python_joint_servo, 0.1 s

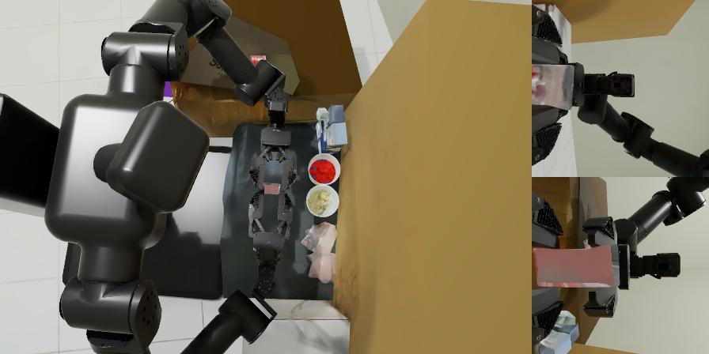R joints -14 -44 59 -97 -29 -22 39, 264 47 299, 0 100 -9, 100 0 -1, 41. L joints -6 53 -51 -91 45 -38 -57, 264 55 343, 0 -100 9, -100 0 0, 48. Camera 263 -139 1436, -2 20 -98, 100 7 0
right.servo_j([-0.238, -0.776, 1.023, -1.691, -0.513, -0.380, 0.683])
right.gripper.move(0.041)
left.servo_j([-0.110, 0.918, -0.884, -1.596, 0.785, -0.667, -0.993])
left.gripper.move(0.048)

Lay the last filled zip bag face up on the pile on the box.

right.servo_j([-0.238, -0.777, 1.023, -1.692, -0.513, -0.380, 0.685])
right.gripper.move(0.038)
left.servo_j([-0.110, 0.920, -0.884, -1.600, 0.785, -0.666, -0.991])
left.gripper.move(0.039)
